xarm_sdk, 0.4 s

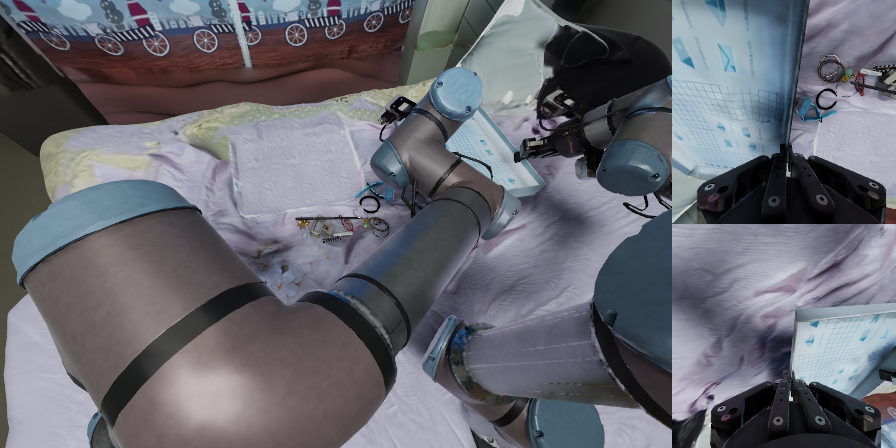R 502 -493 197, 38 16 -91, 11 97 21, 4. L 583 -244 180, 37 -10 -92, 1 99 -10, 4. Camera 162 36 785, 40 -9 -91, -21 -98 0
right.set_servo_cartesian([501.6, -493.1, 196.6, 167.0, 20.6, 169.0])
right.set_gripper_position(36)
left.set_servo_cartesian([582.6, -244.3, 179.9, -173.6, 21.6, -178.0])
left.set_gripper_position(37)

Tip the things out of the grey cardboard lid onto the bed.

right.set_servo_cartesian([552.6, -519.6, 147.6, 167.7, 29.1, 174.6])
right.set_gripper_position(2)
left.set_servo_cartesian([611.3, -265.5, 132.9, -171.0, 29.7, -171.7])
left.set_gripper_position(2)
